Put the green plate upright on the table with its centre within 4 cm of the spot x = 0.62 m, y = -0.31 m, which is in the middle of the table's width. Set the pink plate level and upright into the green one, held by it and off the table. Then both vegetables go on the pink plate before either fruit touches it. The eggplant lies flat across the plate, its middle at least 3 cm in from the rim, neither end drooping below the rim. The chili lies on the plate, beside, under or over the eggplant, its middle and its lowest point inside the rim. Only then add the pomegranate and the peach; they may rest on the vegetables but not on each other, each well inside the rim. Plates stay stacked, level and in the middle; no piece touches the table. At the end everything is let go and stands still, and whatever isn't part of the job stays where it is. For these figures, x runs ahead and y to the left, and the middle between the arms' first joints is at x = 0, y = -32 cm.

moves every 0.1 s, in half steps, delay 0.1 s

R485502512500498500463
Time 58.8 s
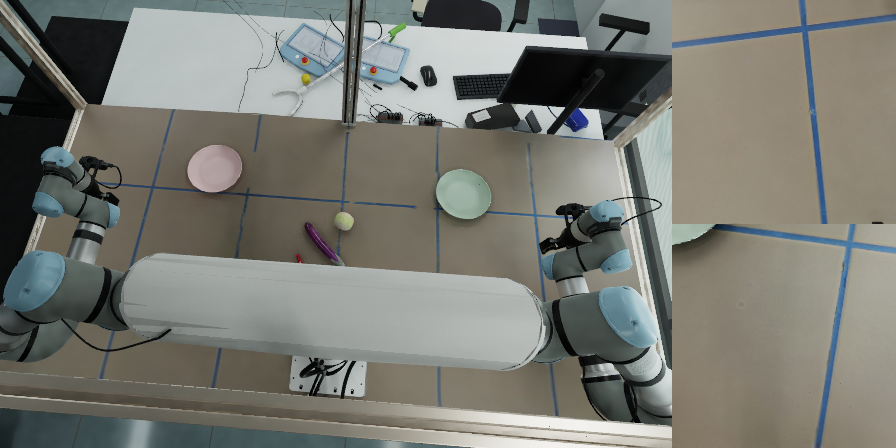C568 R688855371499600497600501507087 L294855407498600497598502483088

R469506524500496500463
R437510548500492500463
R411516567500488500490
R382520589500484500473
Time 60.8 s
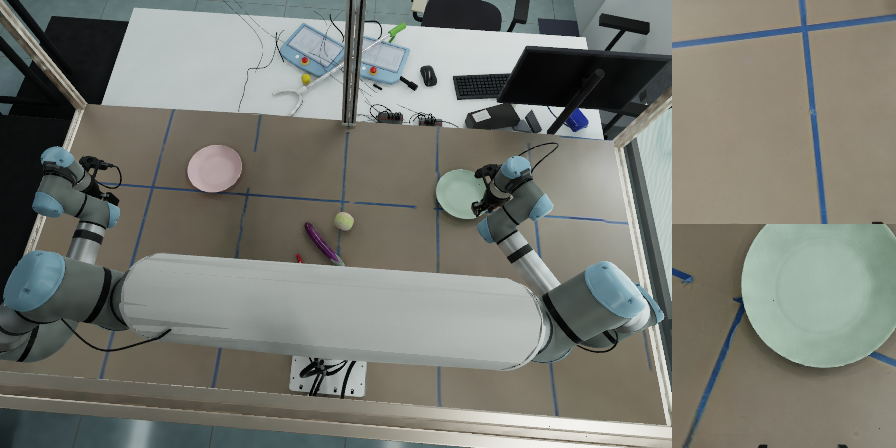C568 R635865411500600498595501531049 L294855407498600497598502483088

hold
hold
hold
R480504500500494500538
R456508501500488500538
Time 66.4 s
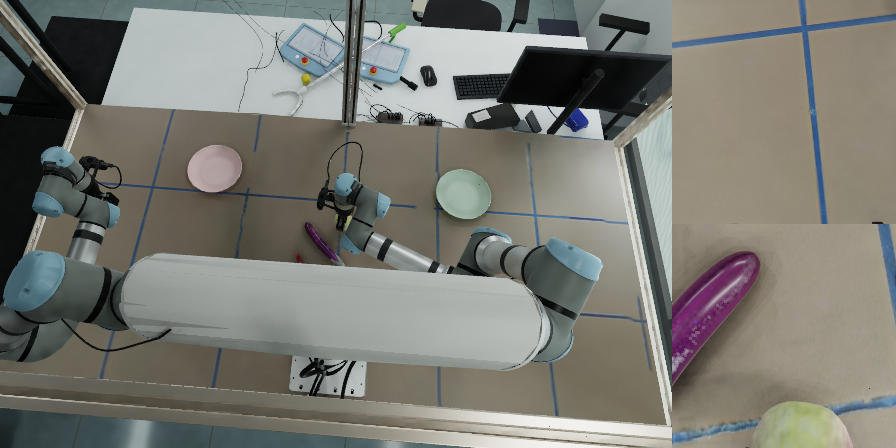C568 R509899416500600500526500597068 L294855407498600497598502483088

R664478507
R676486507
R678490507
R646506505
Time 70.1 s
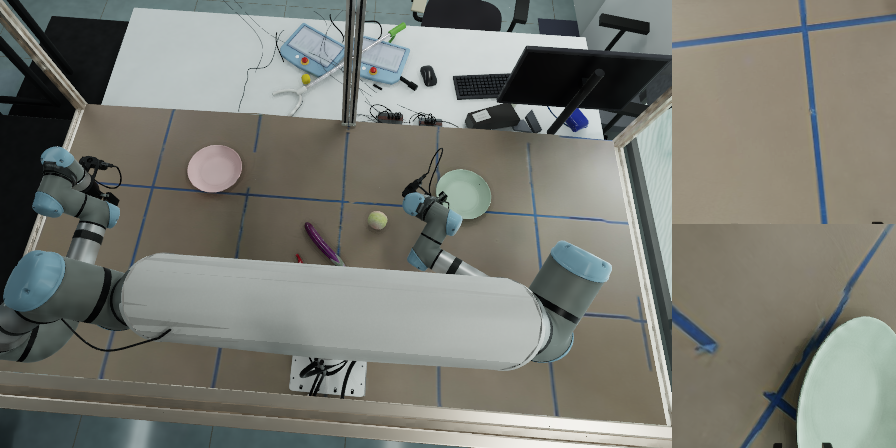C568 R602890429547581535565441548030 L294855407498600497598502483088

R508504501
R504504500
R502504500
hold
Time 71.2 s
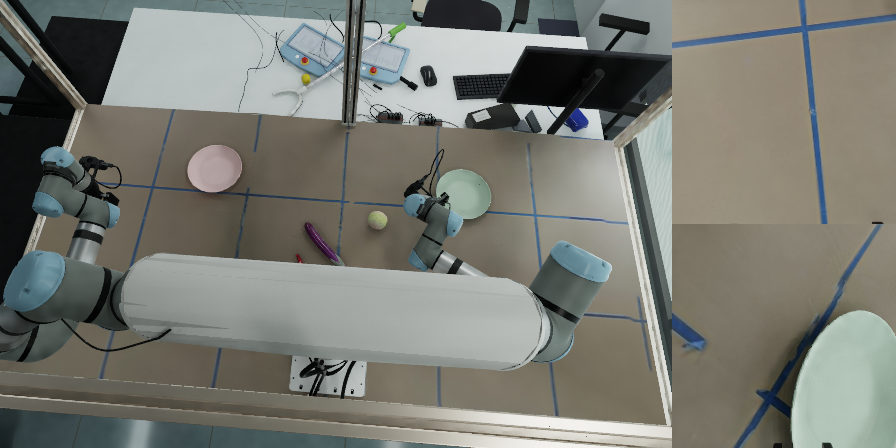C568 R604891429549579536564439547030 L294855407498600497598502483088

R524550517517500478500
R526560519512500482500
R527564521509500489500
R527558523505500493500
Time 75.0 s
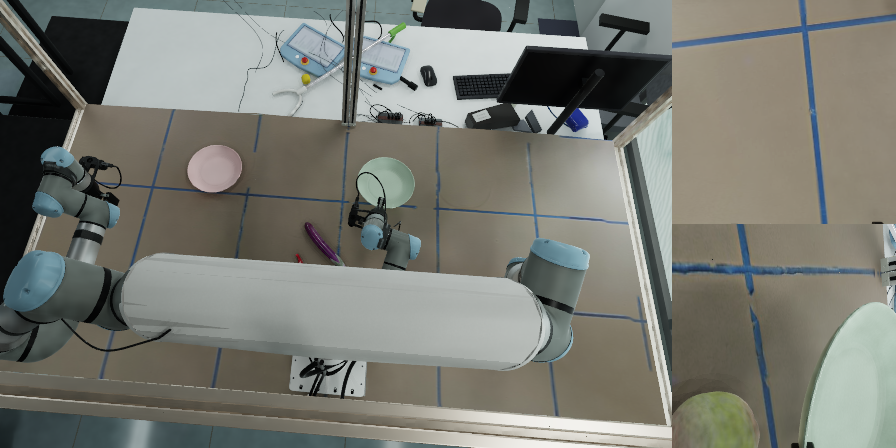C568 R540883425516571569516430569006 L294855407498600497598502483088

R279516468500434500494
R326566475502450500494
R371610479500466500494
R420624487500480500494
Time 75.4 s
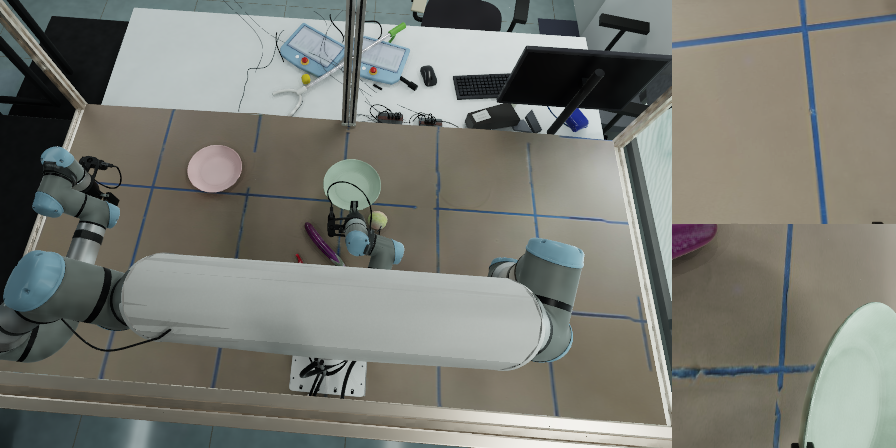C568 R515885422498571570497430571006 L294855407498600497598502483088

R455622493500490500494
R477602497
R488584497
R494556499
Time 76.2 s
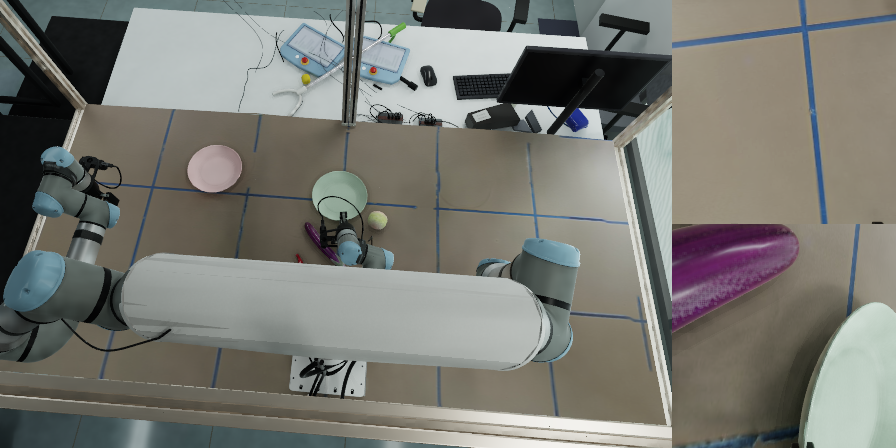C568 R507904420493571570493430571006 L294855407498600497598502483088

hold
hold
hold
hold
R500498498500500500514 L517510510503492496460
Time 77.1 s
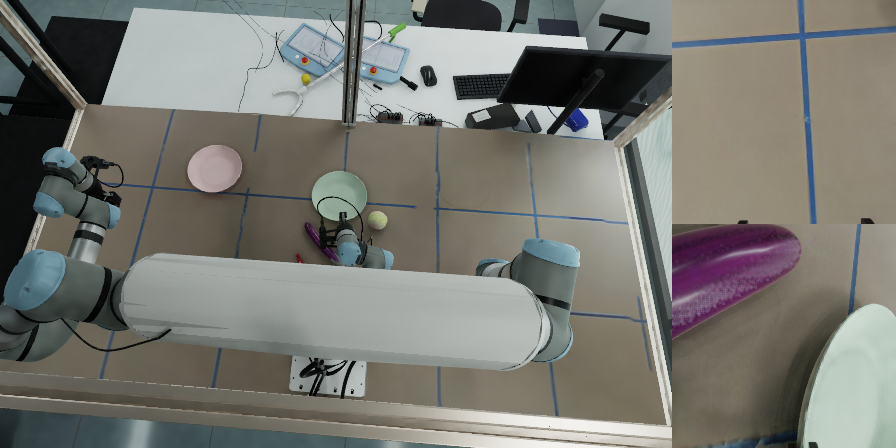C568 R507904420493571570493430571014 L298857410501600499599499490070

R575428435489528509500 L629576581517432460467
R627420430480552519500 L635578583519430457481
R667418432473570525500 L639580584519428455482
R698420436468586532500 L643582584519426455490
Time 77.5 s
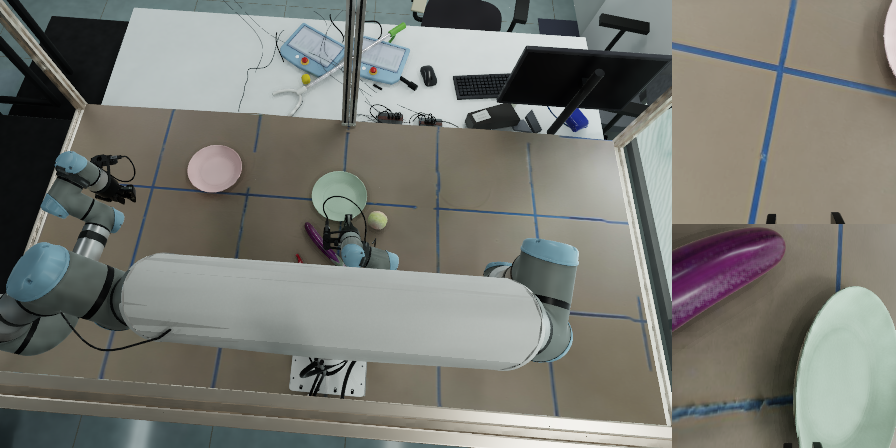C568 R514896413497574567503433574017 L312866420515598509597484516036

R719420442466594534500 L645582585519424453500
R727420443464600537500 L654588592520420451500
R731420442462602537500 L661592598522414449500
R731420442462602537500 L663592599524414449500
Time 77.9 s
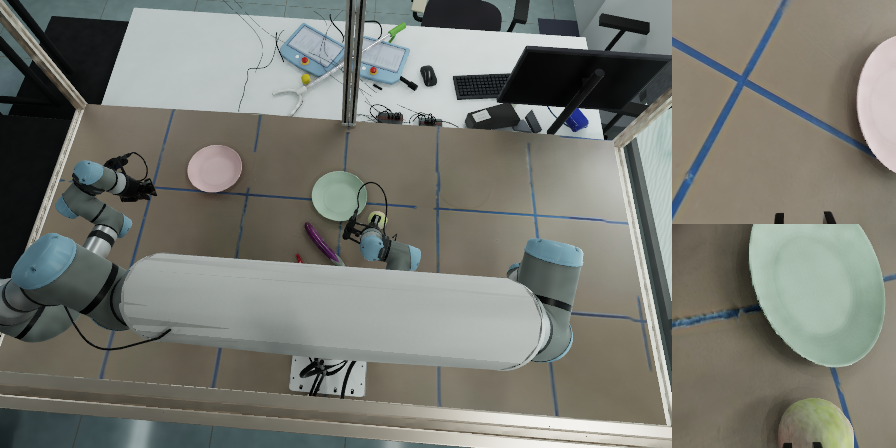C568 R538887405509583555540447575017 L328875430526594523585466540030

R731420440460602537500 L661590600524416449500
R729420440460602537500 L641576584521426453500
R729420440460602537500 L617562569517440460500
R726420439460602537500 L580540545511460473500
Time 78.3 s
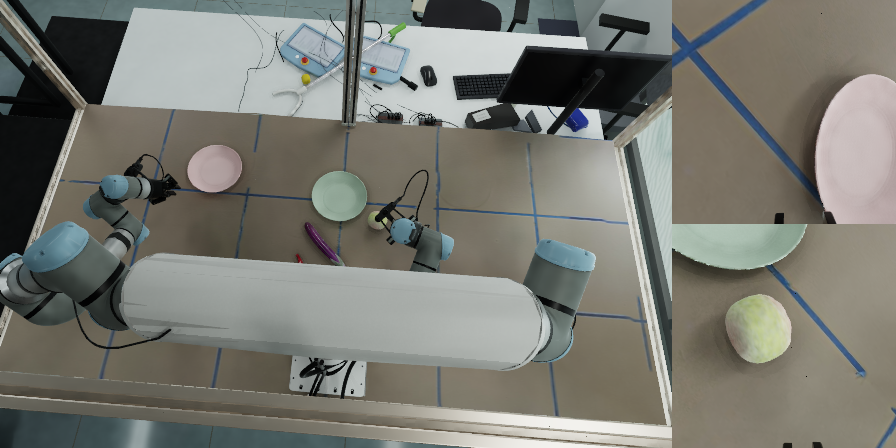C568 R565878399514593535575467557017 L345886441532585542559447561030

R724418439460602537500 L549524526506476483500
R713422442464598535500 L528514515503488490500
R703426445466592534500 L515508506502494496500
R668436454471578528500 L506504503
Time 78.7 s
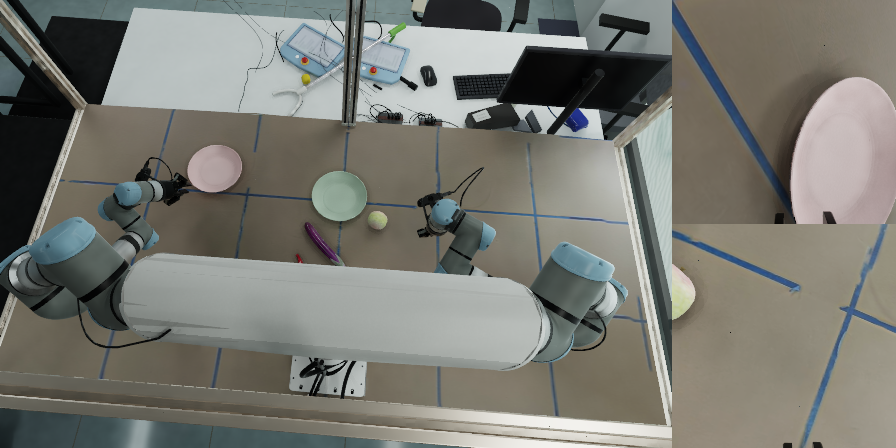C568 R592869392510599514596487525017 L353889446534580549546440566030

R638446461477564525500 L504502502
R593462473484544516500
R558476483489528511500
R533488492495514507500
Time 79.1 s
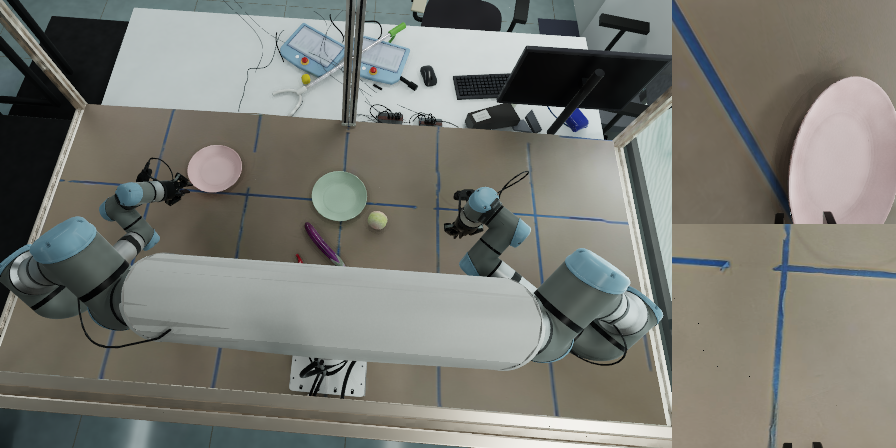C568 R610862387502600502600498498017 L354890446534580550545440566030

R518494496498508502500
R510498499
R506500499
R504500502
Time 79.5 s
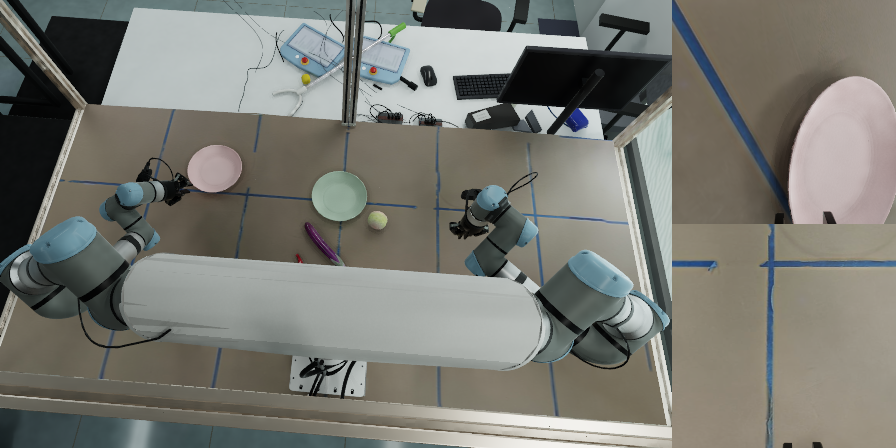C568 R612861386500600500600500493017 L354890446534580550545440566030

hold
hold
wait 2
L501508510509500493500
L507516521517500488500
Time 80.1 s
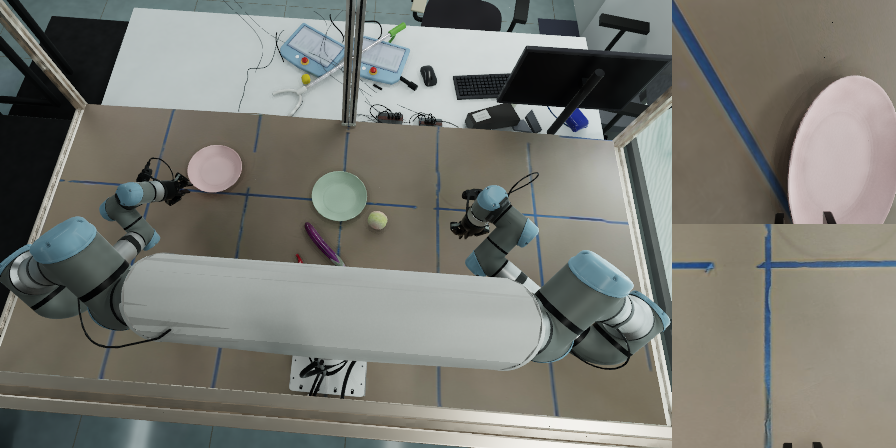C568 R613861386500600500600500492017 L354890446534580550545440566030

L509542527522500485500
L514566531522500483500
L518574530517500488500
L520574530511500491500
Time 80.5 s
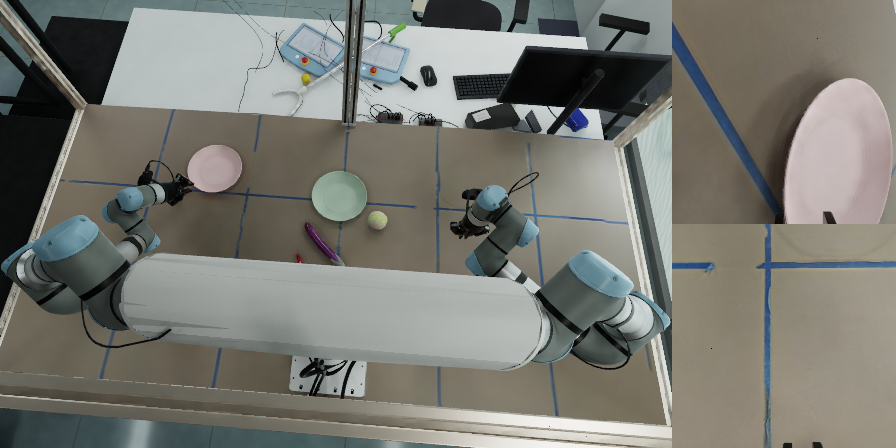C568 R613861386500600500600500492017 L354894449538574556542433561030

L522564530505500495500
L524554529
L521542526502500500492
L519532522502500500492
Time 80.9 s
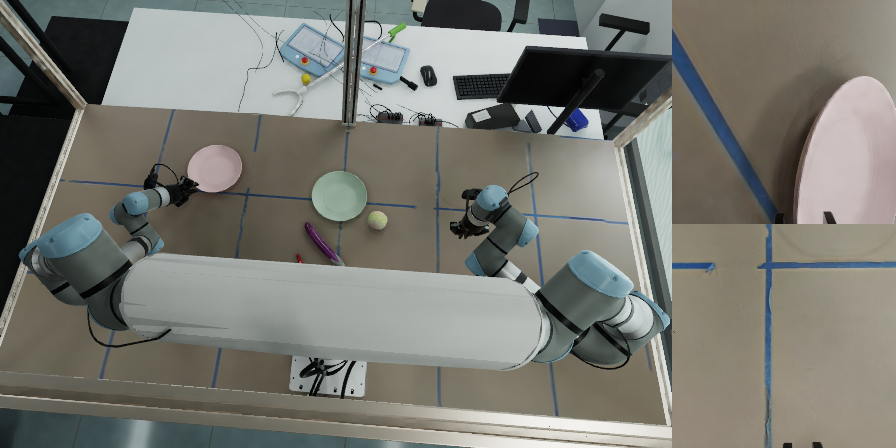C568 R613861386500600500600500493017 L357902453540571558540430559030

L514524516500500500470
L510518513500500500470
L507512507500500500476
L504508503500500500478
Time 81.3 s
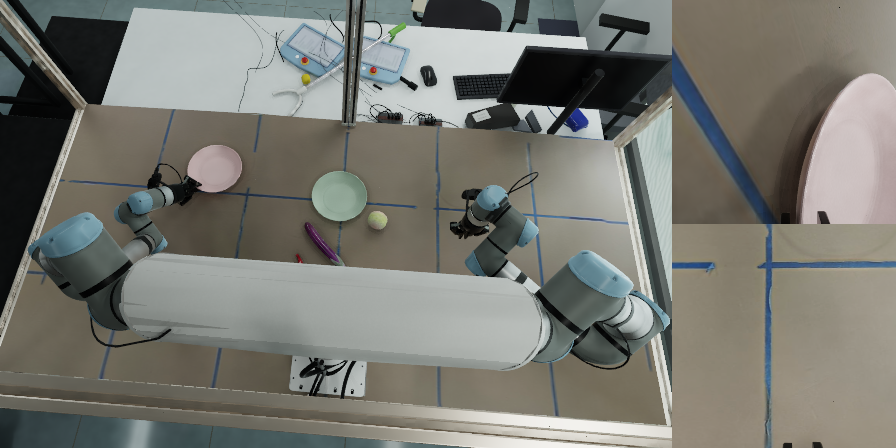C568 R613861386500600500600500493017 L358905455540571558540429558016

L504504502500500500489
L504504502500500498495
L504502500500500498495
L502502500500500498495
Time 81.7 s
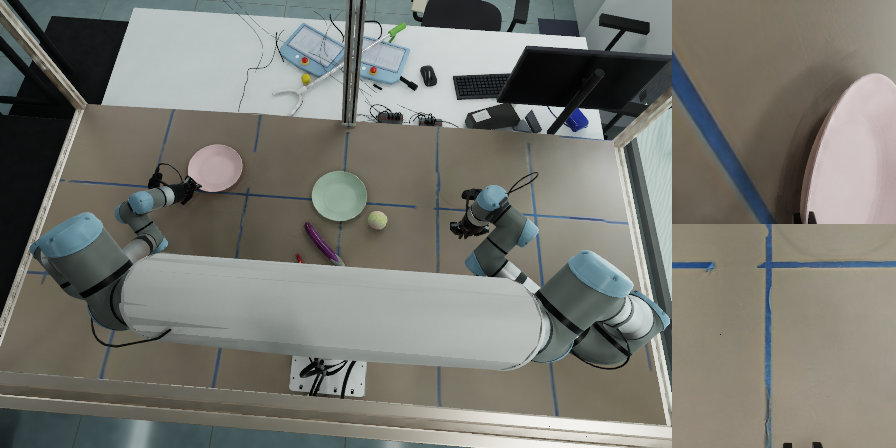C568 R613861386500600500600500493017 L358905455540571558540429558005

hold
hold
hold
hold
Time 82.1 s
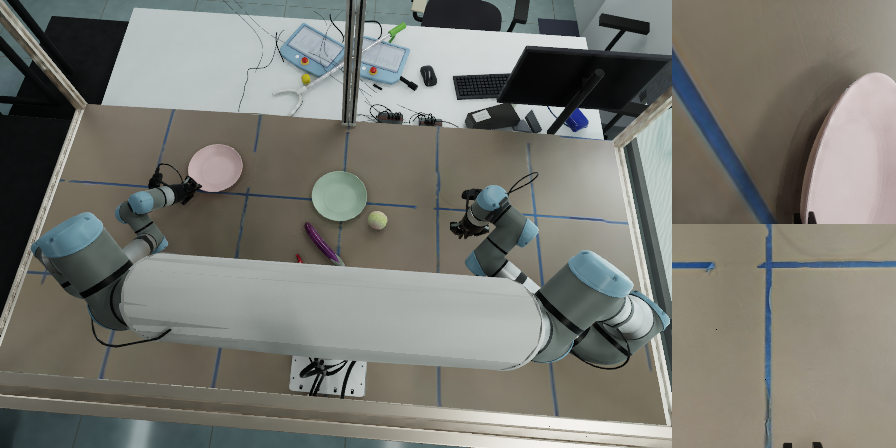C568 R613861386500600500600500493017 L359906455540571558540429558005

hold
L502478500
L506456499
L549450488
L588450479
L639460467
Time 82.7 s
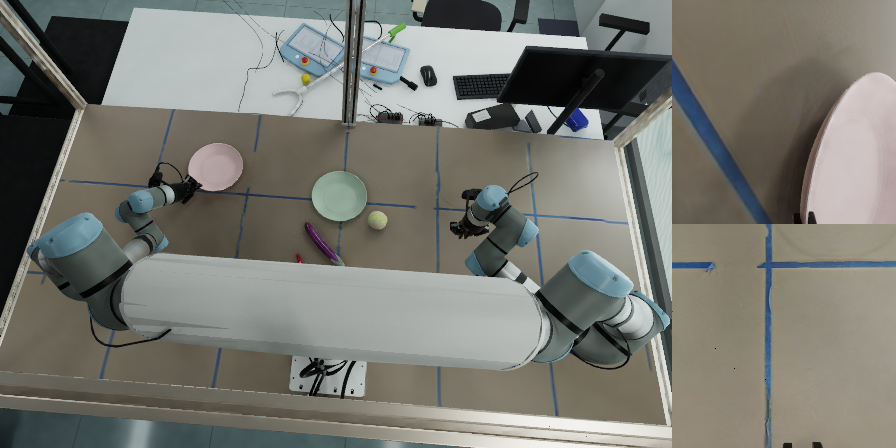C568 R613861386500600500600500493017 L361902455540571558540429559005

L676470459
L702474452
L715478448
L721478445
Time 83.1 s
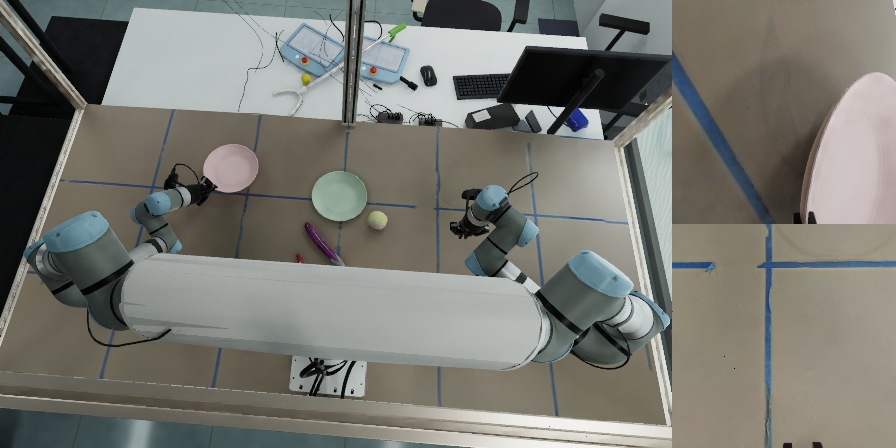C568 R613861386500600500600500493017 L380898451540571558540429559005

L723480445
L725480445
L727480445
L727480445
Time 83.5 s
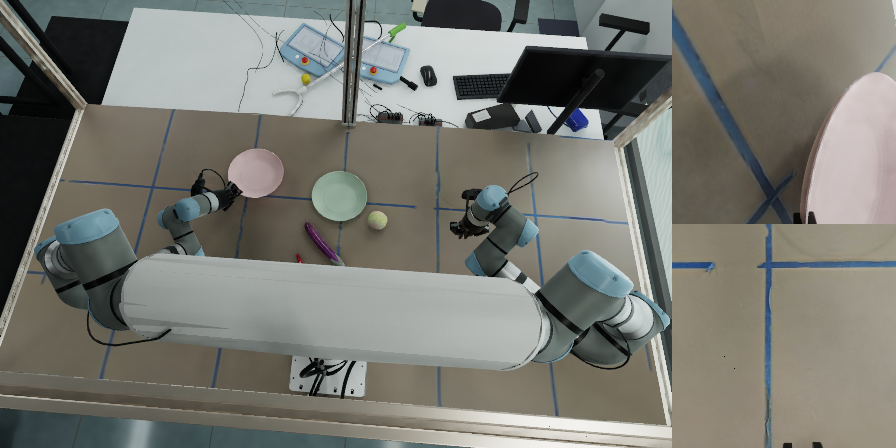C568 R613861386500600500600500493017 L407896444540571558540429559005

L727478445
L727478445
L727478445
L727480445
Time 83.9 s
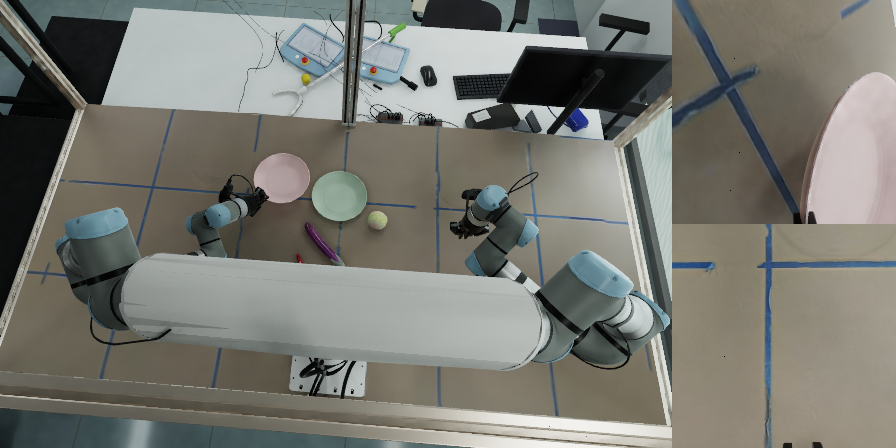C568 R613861386500600500600500493017 L434894438540571558540429559005

L727480447
L727480447
L727478447
L713484448
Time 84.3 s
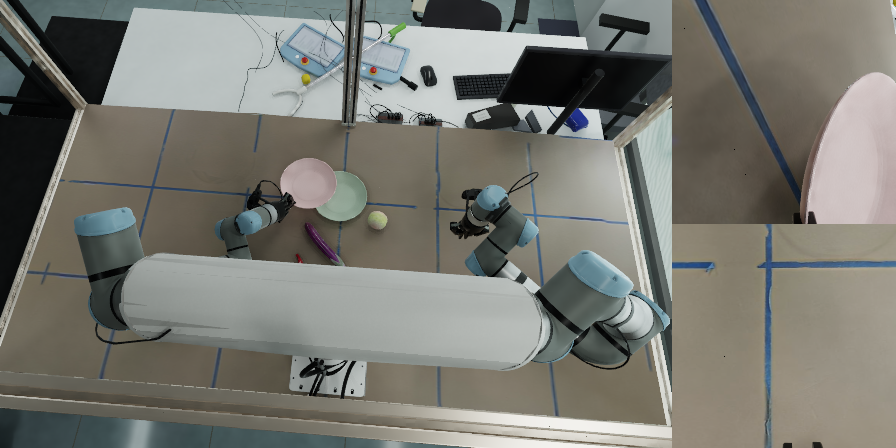C568 R613861386500600500600500493017 L461892431540571558540429559005

L702490452
L649516464
L600540476
L557538485
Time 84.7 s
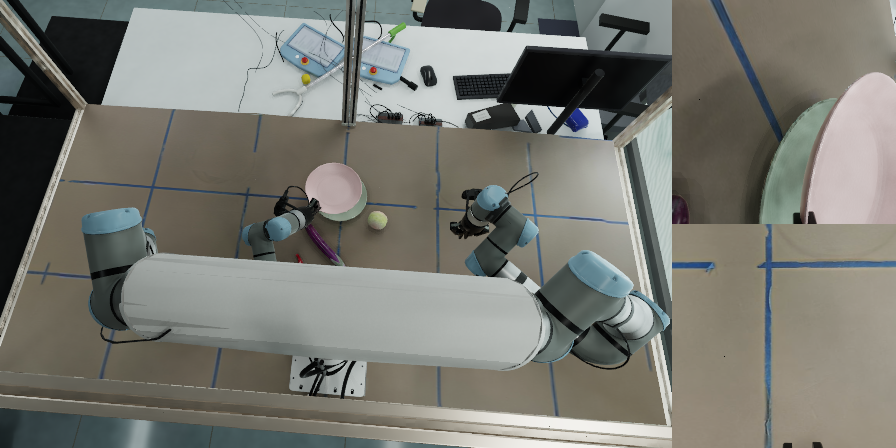C568 R613861386500600500600500493017 L485892426540571558540429559005

L527530493
L514518496
L506508499
L504504502
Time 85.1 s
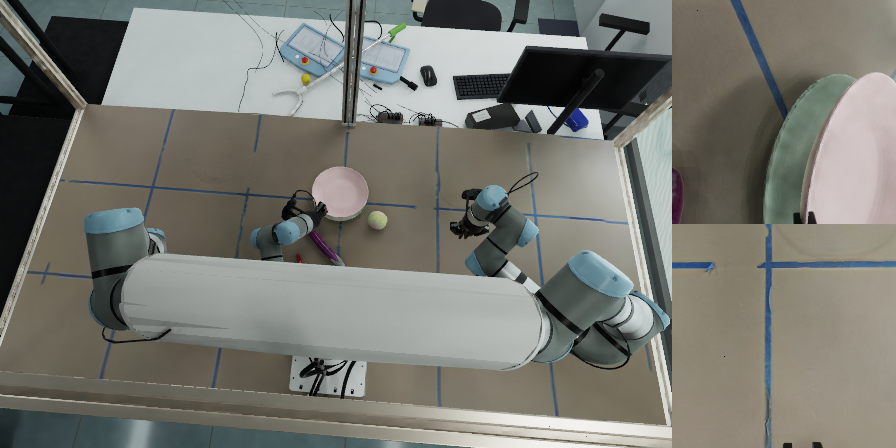C568 R613861386500600500600500493017 L490896424540571558540429559005

hold
hold
hold
hold
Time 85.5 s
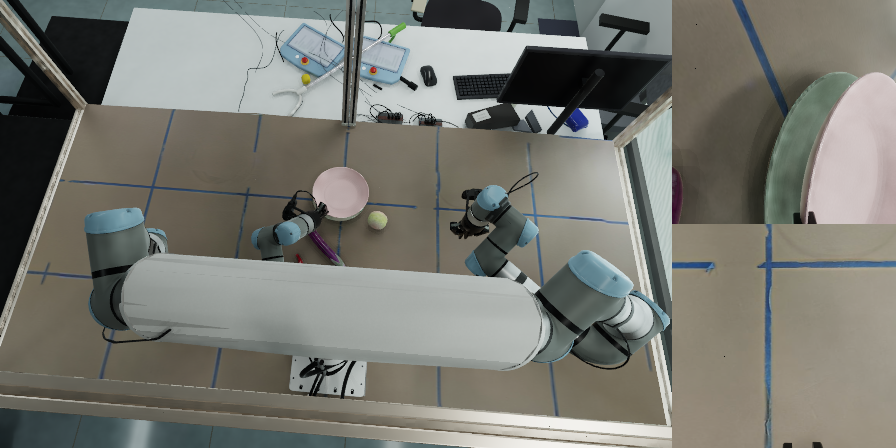C568 R613861386500600500600500493017 L490896424540571558540429559005

hold
L496504500496500502495
L494512501495500505495
L492518503491500507495
L492522503489498509495
L494518503491498507495
L496514502493498505495
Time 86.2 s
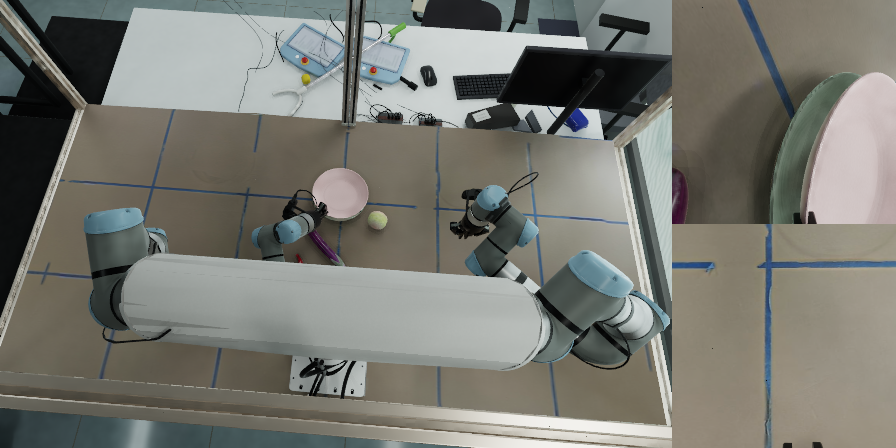C568 R613861386500600500600500493017 L490898424538573556541432561005

L496508502
L498504502
hold
hold
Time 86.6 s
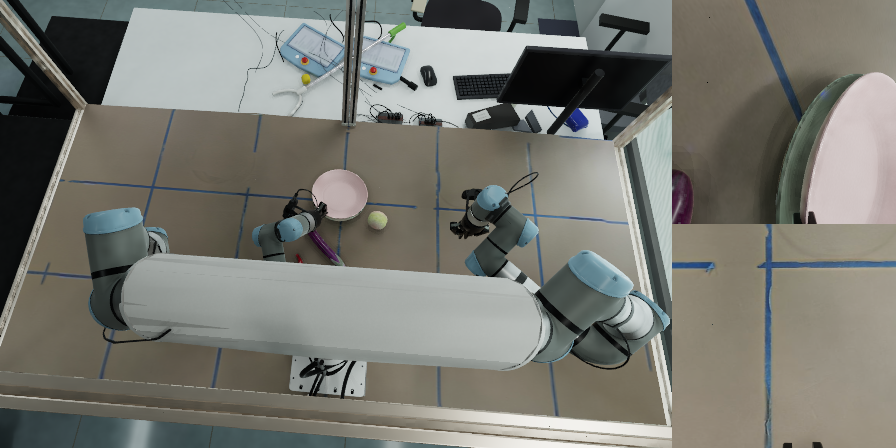C568 R613861386500600500600500493017 L489899425537575554542434562005

hold
hold
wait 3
L500500498500502500514
L498500498500502500509
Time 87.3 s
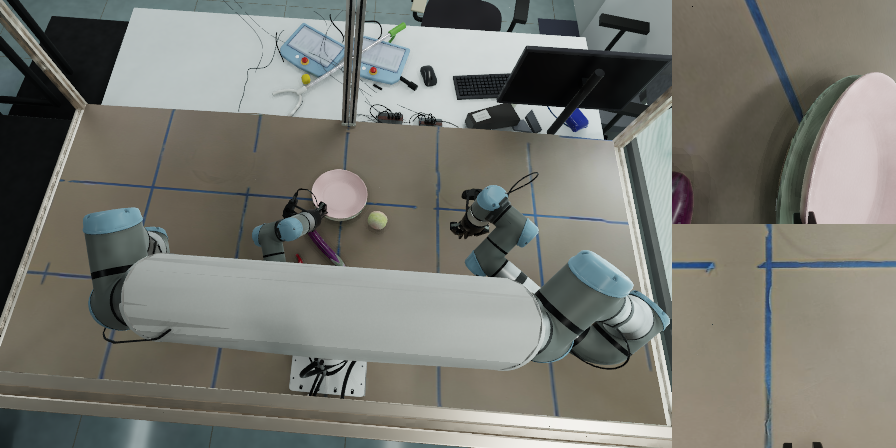C568 R613861386500600500600500493017 L489899425537576554542434563005

L493492489500502500509
L485484480500500500509
L476464465
L468448449
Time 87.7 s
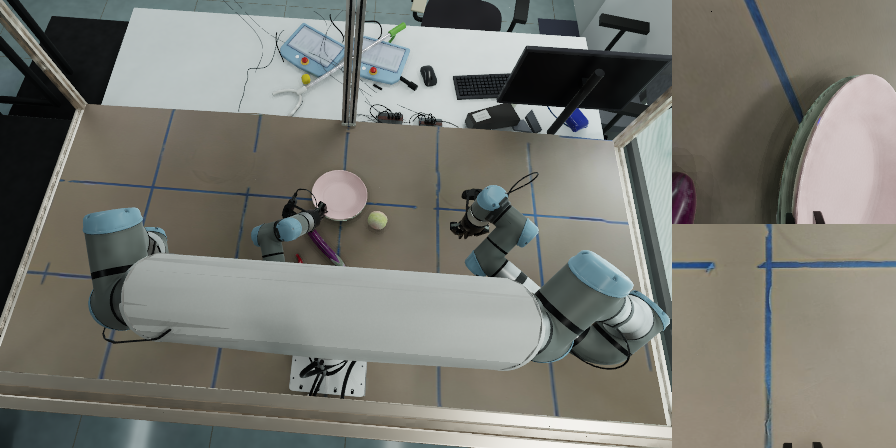C568 R613861386500600500600500493017 L488898424537576554542434563015

L463430430497512508537
L461418414494526517537
L455440378486552534537
L449464347480576549537
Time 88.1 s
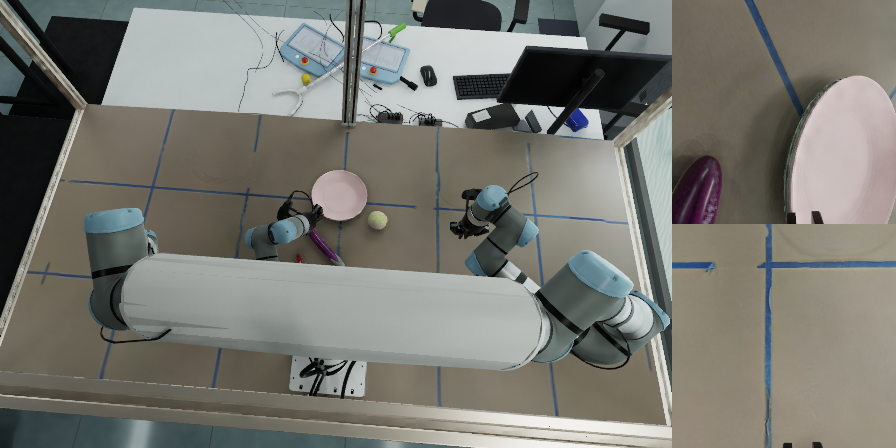C568 R613861386500600500600500493017 L484891417537577552547436561019

L442490322475594559525
L436506306472604566511
L434516298470610568500
L433520295468612570500
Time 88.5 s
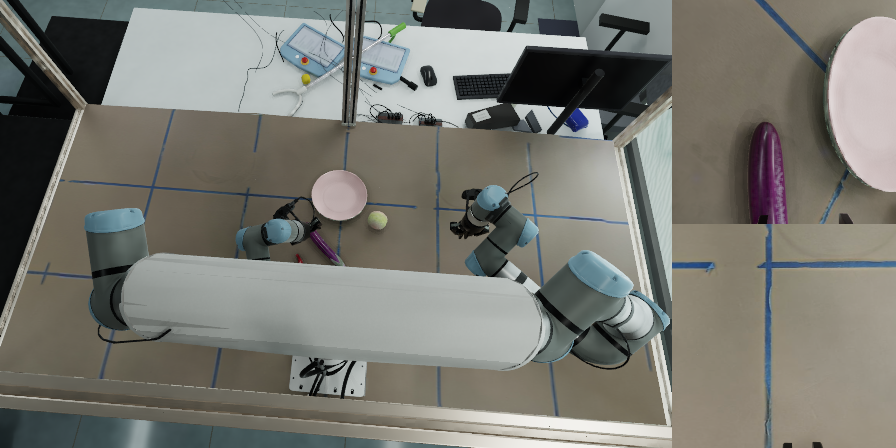C568 R613861386500600500600500493017 L478888398532589532578456544051

L434520304470608566500
L437518314471602562500
L449512347476584551500
L459510374479568543500
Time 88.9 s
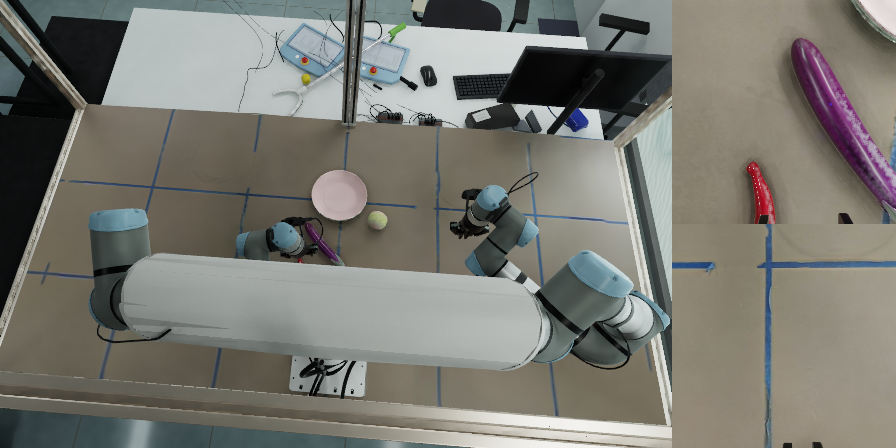C568 R613861386500600500600500493017 L470891375514599509599485507050

L472506415485546528500
L483502446490528517500
L490500469495516509500
L496500482497508504500
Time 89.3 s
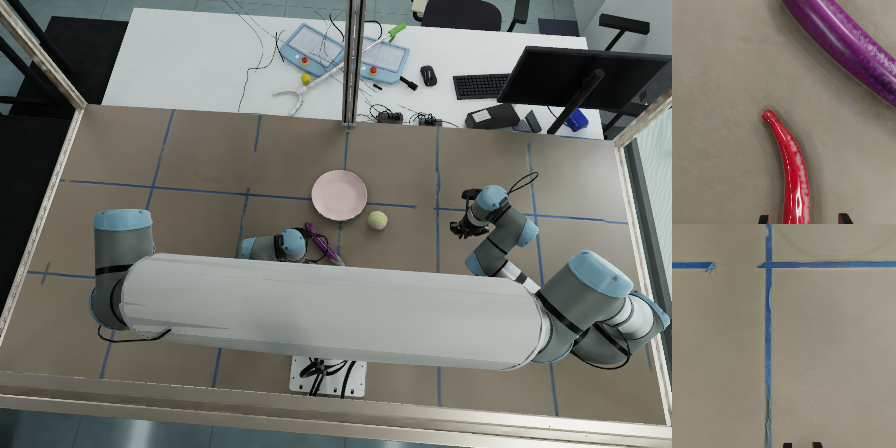C568 R613861386500600500600500493017 L466892363501600501599499485050

L499500490
L499500494
L502498496
hold
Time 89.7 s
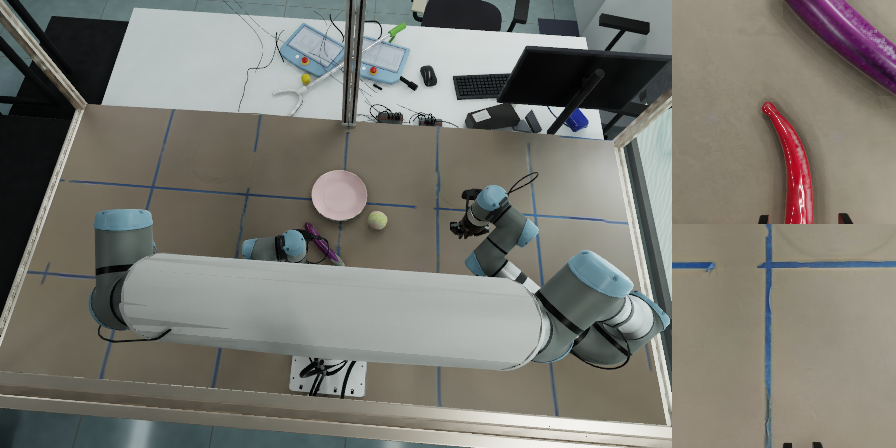C568 R613861386500600500600500493017 L466892361500600500598500483050

hold
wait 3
L500524498
L499546494502498500500
L499572490
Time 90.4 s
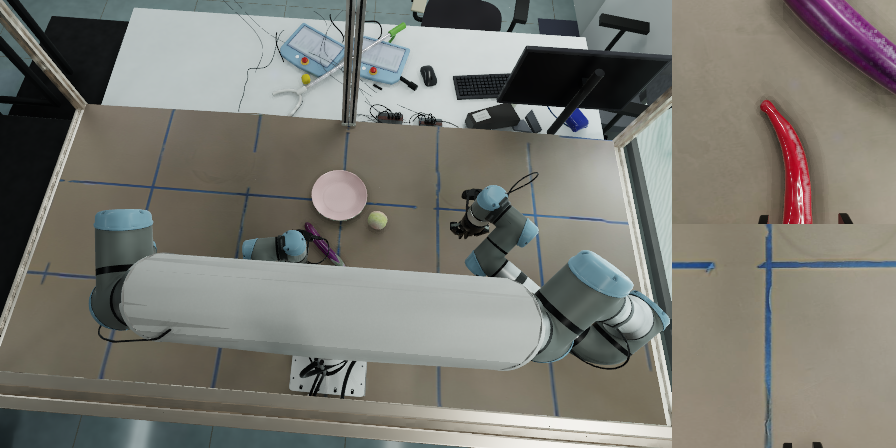C568 R613861386500600500600500493017 L466892361500600499598500482050

L495590491502496500500
L495592493
L496590497
L496570498
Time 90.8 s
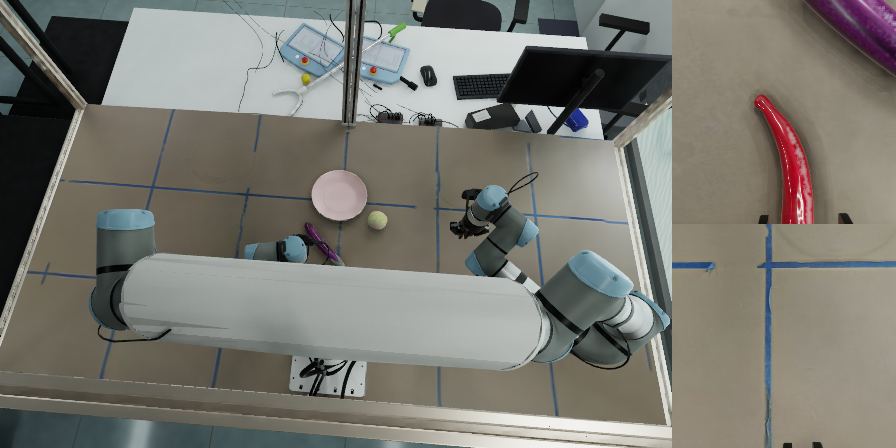C568 R613861386500600500600500493017 L466901360501600500599500484050

L496550500
L496530500500500502460
L496516500500500502460
L498508500500500502460
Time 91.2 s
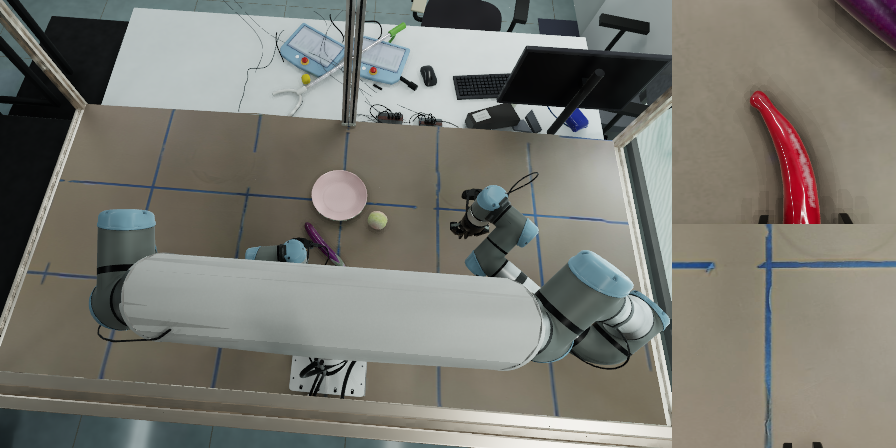C568 R613861386500600500600500493017 L466908360500600500599500484050

hold
L498502500500500500461
L498500500500500500474
L498500500500500500477
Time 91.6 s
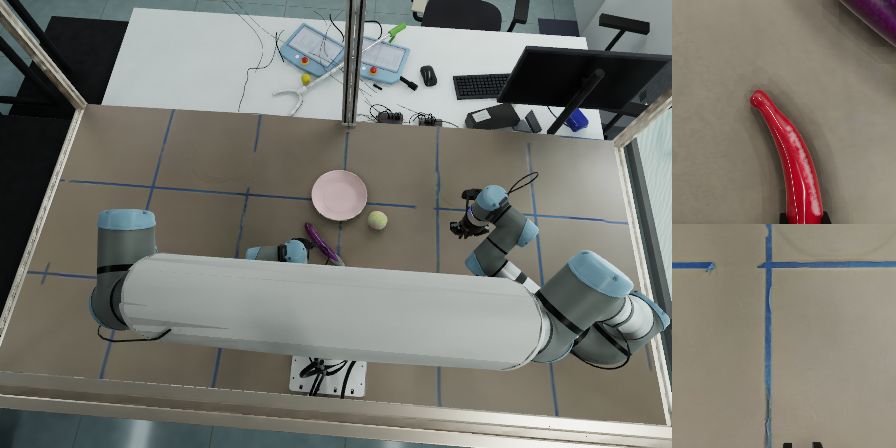C568 R613861386500600500600500493017 L466909360500600500599500484023

L498500500500500500477
L498480500500500500477
L498458500
L506420519500496500490
L517388540500492500490
L539396588500474500490
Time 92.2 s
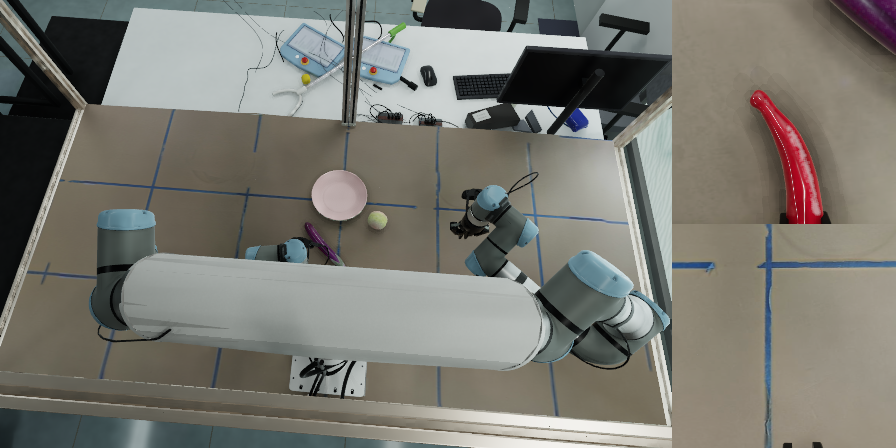C568 R613861386500600500600500493017 L466905360500600500599500485023

L560412630500458500490
L574440664500446500490
L583462687500438500490
L589476701500436500490
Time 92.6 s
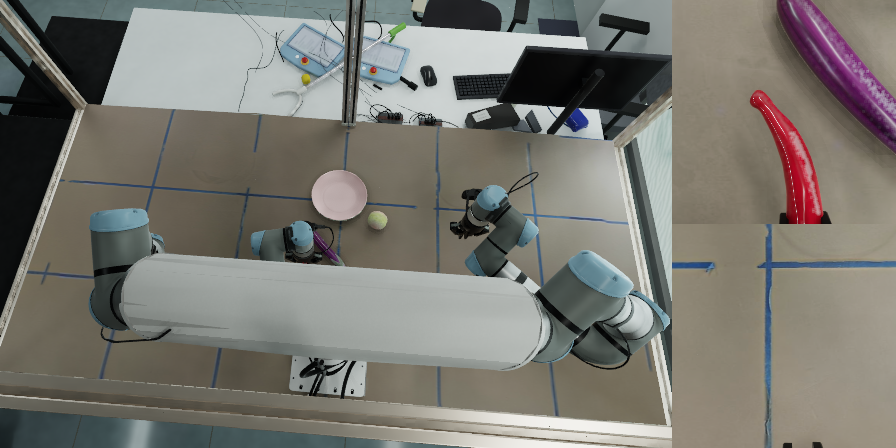C568 R613861386500600500600500493017 L472894373500600500600500499023

L591484707500434500490
L594486710500434498490
L596488712500434498490
L596488712500434498490
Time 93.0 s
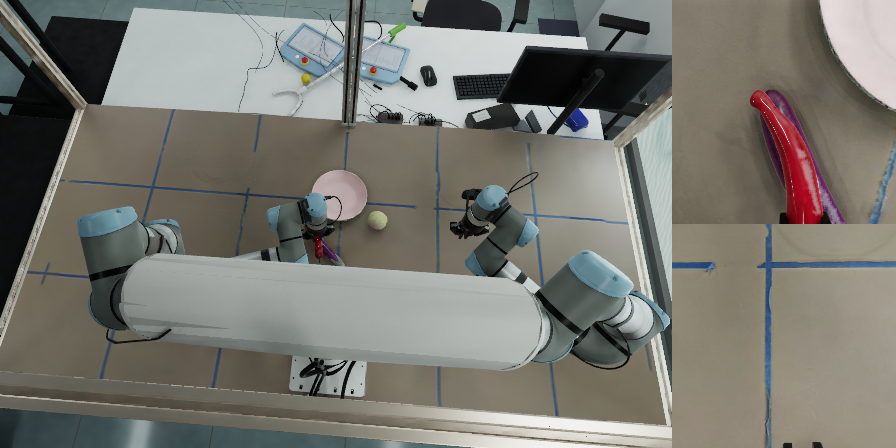C568 R613861386500600500600500493017 L483893397499600500597501526023

L596488712500434498490
L594488712500434500490
L594488712500434500490
L586498697500436500490
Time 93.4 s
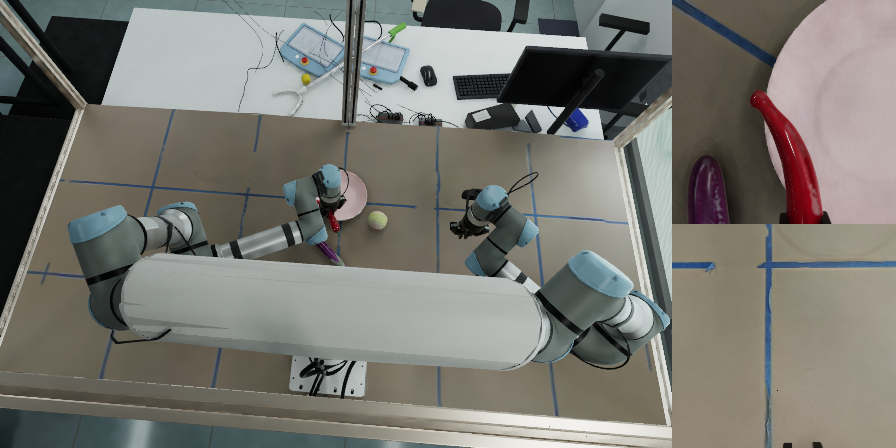C568 R613861386500600500600500493017 L495892422500600500586500551023

L580510682500440500490
L559530636500456500490
L539546594500470498490
L523554556500484498490
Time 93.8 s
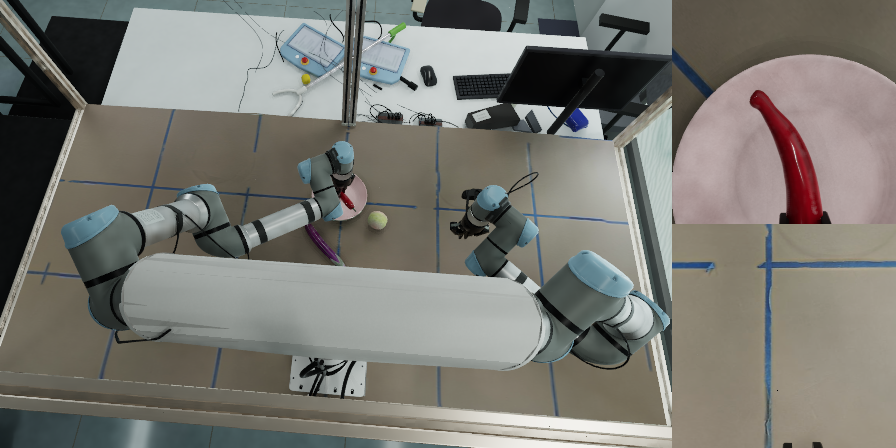C568 R613861386500600500600500493017 L505894444499600500571501570023

L512558531500492498490
L506544515
L503528508
L504516502
